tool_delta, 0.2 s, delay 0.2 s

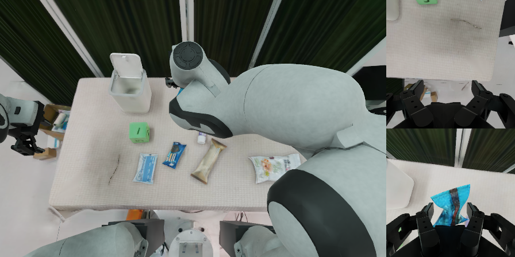R -32 668 465, -6 92 40, 99 1 14, 59. L -491 639 236, 0 100 0, 5 0 -100, 85. Camera 870, 0 92 39, 100 0 0

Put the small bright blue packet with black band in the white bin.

R529381494495513509460 L500500500500500500499
